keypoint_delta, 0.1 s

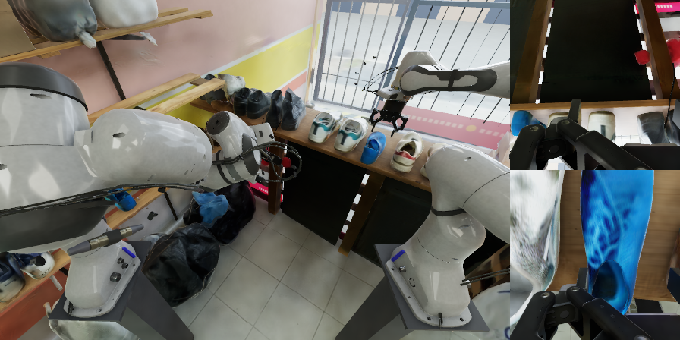R 561 614 899, -11 99 -9, 85 5 -53, 79. L 29 556 671, 39 77 51, -78 -2 62, 89. Camera 720, -3 67 74, 100 4 0

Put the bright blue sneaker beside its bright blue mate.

R505509506480495493502501492 L500500500497500503504500497
